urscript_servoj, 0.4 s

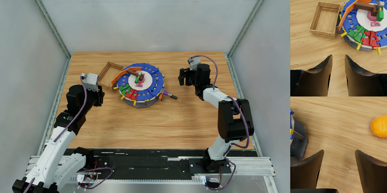R joints 6 98 57 16 -13 -3, 476 -210 113, 84 32 -45, 33 -94 -5, 69. L joints -14 47 44 -20 0 1, 294 237 222, 89 -21 -40, -23 -97 0, 26. Camera -142 -3 941, 50 2 -86, 2 -100 -2
servoj([0.1064, 1.7138, 0.9936, 0.2716, -0.2196, -0.0443]) # right
rq_move(54) # right
servoj([-0.2385, 0.8207, 0.7623, -0.3418, 0.0046, 0.0125]) # left
rq_move(178) # left

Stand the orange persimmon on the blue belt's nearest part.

servoj([0.1345, 1.8304, 1.1071, 0.2984, 0.0607, 0.0916]) # right
rq_move(52) # right
servoj([0.1515, 0.7115, 0.8090, -0.6662, 0.3594, 0.2280]) # left
rq_move(176) # left
